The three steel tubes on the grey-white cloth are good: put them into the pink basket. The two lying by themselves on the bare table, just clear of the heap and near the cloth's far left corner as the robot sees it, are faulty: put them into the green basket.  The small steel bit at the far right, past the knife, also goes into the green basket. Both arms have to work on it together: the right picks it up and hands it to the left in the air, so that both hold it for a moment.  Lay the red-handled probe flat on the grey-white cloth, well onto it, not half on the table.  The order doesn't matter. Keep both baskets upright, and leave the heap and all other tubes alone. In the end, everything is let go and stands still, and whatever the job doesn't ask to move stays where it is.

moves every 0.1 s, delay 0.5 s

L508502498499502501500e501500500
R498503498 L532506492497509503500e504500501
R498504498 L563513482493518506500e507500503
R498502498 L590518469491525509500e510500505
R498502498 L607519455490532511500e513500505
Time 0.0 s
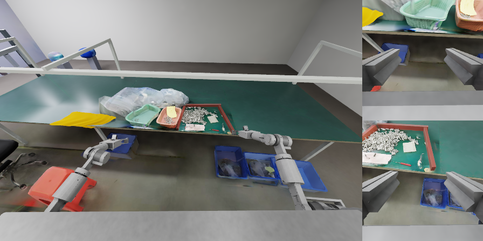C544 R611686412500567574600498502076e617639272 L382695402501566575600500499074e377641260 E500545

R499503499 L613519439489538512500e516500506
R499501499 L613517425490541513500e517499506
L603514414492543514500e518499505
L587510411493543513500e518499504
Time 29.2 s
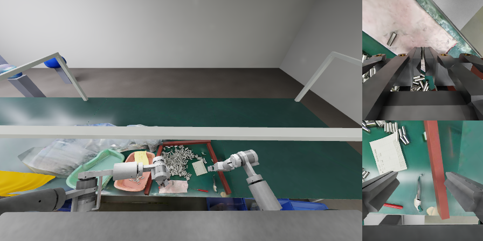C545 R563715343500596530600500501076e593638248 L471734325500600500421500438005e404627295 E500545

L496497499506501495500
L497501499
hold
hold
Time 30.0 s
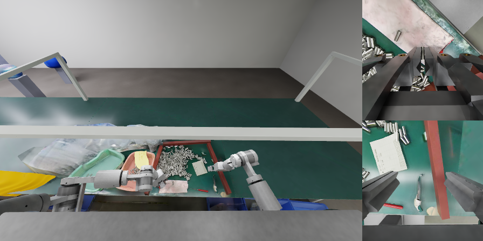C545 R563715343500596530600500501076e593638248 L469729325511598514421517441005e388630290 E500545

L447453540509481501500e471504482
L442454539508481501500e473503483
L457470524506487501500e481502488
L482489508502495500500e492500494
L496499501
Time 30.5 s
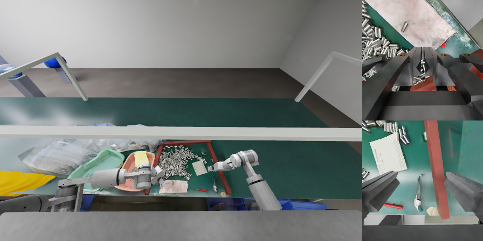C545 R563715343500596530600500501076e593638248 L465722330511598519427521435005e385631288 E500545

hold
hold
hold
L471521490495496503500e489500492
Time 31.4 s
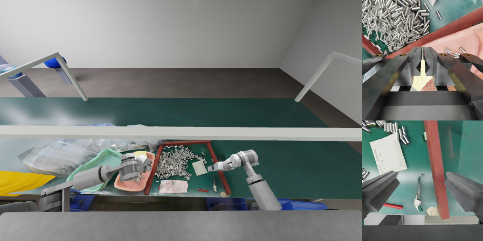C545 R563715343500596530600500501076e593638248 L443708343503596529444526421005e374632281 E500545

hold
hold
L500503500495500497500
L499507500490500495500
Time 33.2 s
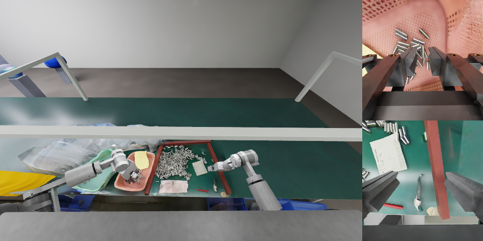C545 R563715343500596530600500501076e593638248 L416730332500600500454499411020e363630280 E500545

L500491500503498508514
L500491500504497511500
L501492501504497511500
L500494501504496512500
L501497501503498507500
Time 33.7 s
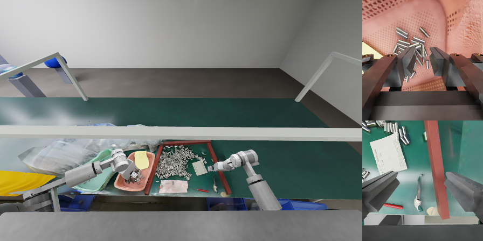C545 R563715343500596530600500501076e593638248 L416728332498600501455499411030e364630280 E500545

L502499501
hold
hold
hold
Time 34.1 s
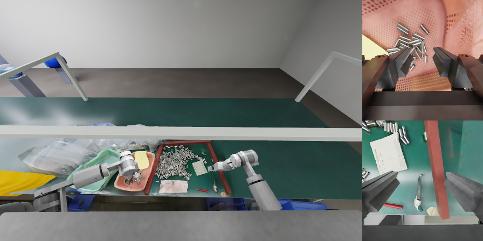C545 R563715343500596530600500501076e593638248 L415725332482598506460498408037e371631281 E500545

L529484506503508500500e516501505
L582452516509522499500e545501514
L593443516511524497500e551499515
L547469508506511498500e526498508
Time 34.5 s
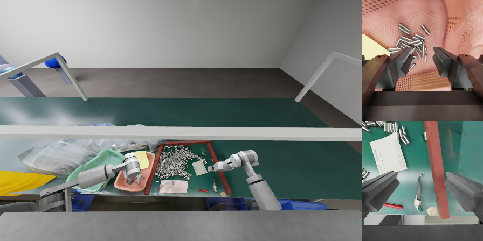C545 R563715343500596530600500501076e593638248 L417724332478597507461498408037e377632283 E500545

L508494501
hold
hold
hold
L506503499499502500500e504499502
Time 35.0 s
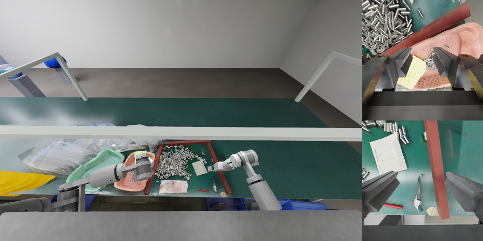C545 R563715343500596530600500501076e593638248 L443708337484596522439508421037e389632286 E500545

L521513496496507500500e513498505
L539524491492513499500e524496509
L553529487489518497500e533493512
L557530486488519496500e538490513
L557529486489518496500e541487513
L556523488491517495500e541485512
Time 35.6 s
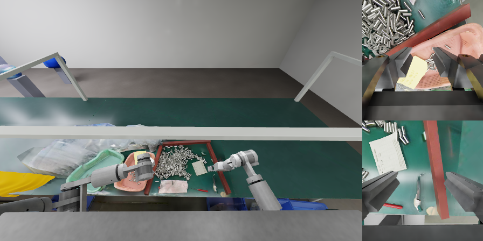C545 R563715343500596530600500501076e593638248 L445709337483596522437507423037e392631287 E500545

L547517491493513495500e535485510
L535511495495509496500e527488507
L522505498497505497500e517492503
L509501499e506497501
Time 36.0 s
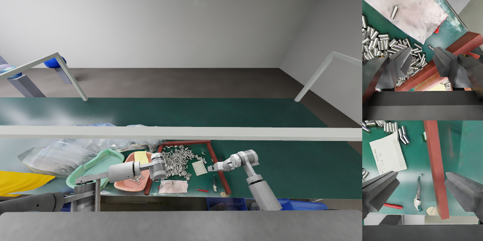C545 R563715343500596530600500501076e593638248 L466722332492599509419498442037e405628292 E500545

hold
hold
hold
hold
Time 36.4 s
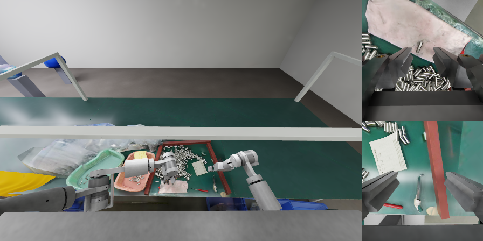C545 R563715343500596530600500501076e594638248 L484729328499600500410499457037e419623296 E500545

L499505500500499500495
L498509500500499500495
L498507500500499500495
L499506500
L500507500e501495508
L500506500e500494510
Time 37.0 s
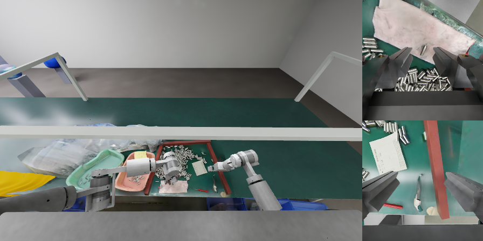C545 R563715343500596530600500501076e594638248 L485730328500600500409500458037e420623296 E500545

L500505500
L500503502
L500502500
L500501500500500500495
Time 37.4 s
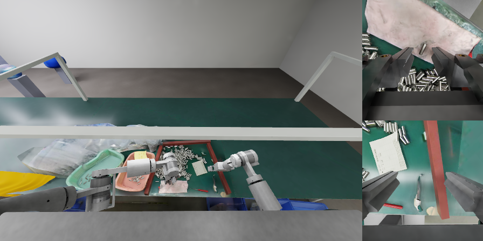C545 R563715343500596530600500501076e594638248 L485733328500600500410500456033e420622296 E500545

L500500500500500500495e499497505
L500500500500500500491e499497505
L501499500500500500491
L500500500500500500491
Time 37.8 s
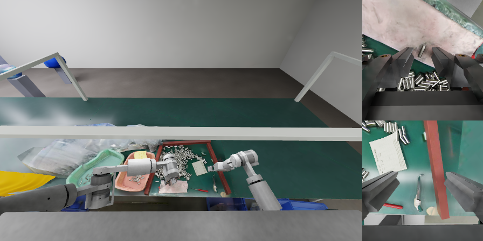C545 R563715343500596530600500501076e594638248 L484735329500600500410499456033e421621298 E500545

L500500500500500500491
L499500500500500500491
L500500500500500500492
L500500500500500500495
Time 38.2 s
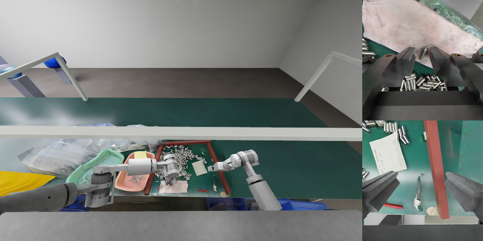C545 R563715343500596530600500501076e594638248 L485735328500600499410500457024e421621299 E500545

L500499499500500500495
L500500499500500500495
L500500500500500500495
L500500500500500500495
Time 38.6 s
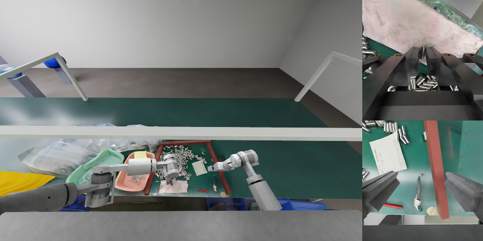C545 R563715343500596530600500501076e594638248 L485735328500600500410500457010e421621299 E500545

L500500500500500500495
L500495500502500499506
L500490500503501499500
L498490500505501497500
